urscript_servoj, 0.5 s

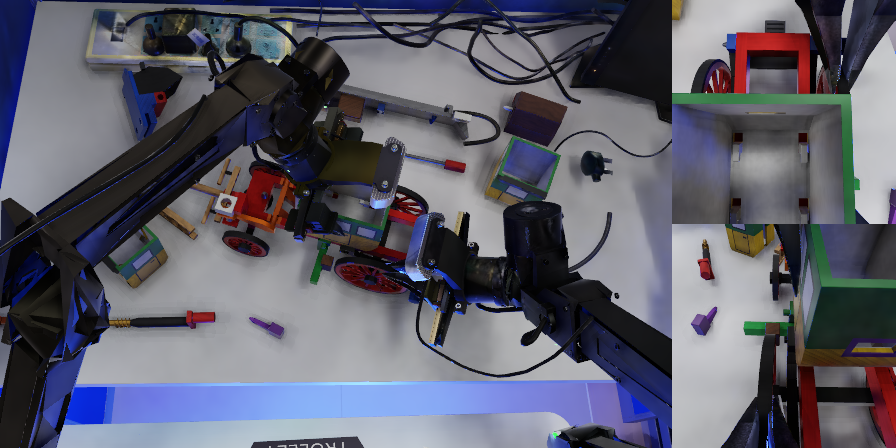R joints 13 74 26 3 -48 -40, 245 -116 89, 26 83 -49, 95 -30 0, 8. L joints -40 125 114 -65 26 65, 322 -56 124, -15 -47 -87, -95 30 0, 70. Camera -4 10 856, 38 -7 -92, -4 -100 6
servoj([0.2283, 1.2988, 0.4522, 0.0494, -0.8414, -0.6961]) # right
rq_move(232) # right
servoj([-0.6928, 2.1742, 1.9857, -1.1420, 0.4515, 1.1429]) # left
rq_move(52) # left

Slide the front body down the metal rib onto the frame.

servoj([0.2301, 1.3008, 0.4522, 0.0540, -0.8410, -0.6941]) # right
rq_move(255) # right
servoj([-0.6969, 2.1738, 1.9857, -1.1412, 0.4506, 1.1393]) # left
rq_move(6) # left
